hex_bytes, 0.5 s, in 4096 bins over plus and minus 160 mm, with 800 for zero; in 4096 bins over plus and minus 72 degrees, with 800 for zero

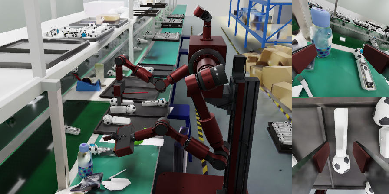R -176 775 2017, 0 100 0, 14 0 99, 45. L -195 731 1327, -92 37 13, 3 -27 96, 92. Camera 861, 0 34 94, 100 0 0

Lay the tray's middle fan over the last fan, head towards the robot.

89EBE67D47F782A622894800800800800800800008
